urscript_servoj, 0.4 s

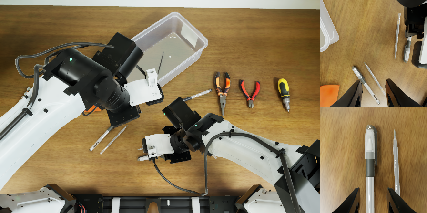R joints 40 89 39 -26 -24 -59, 162 -19 39, -10 45 -89, 97 22 0, 29. L joints -34 86 76 -69 8 34, 237 65 196, 9 -23 -97, -93 -36 0, 26. Camera 39 -1 747, 36 -1 -93, 1 -100 1
servoj([0.6999, 1.5475, 0.6763, -0.4543, -0.4138, -1.0361]) # right
rq_move(175) # right
servoj([-0.6003, 1.4957, 1.3340, -1.2100, 0.1408, 0.6004]) # left
rq_move(184) # left

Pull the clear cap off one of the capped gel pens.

servoj([0.7228, 1.5773, 0.6452, -0.3879, -0.4089, -1.0201]) # right
rq_move(173) # right
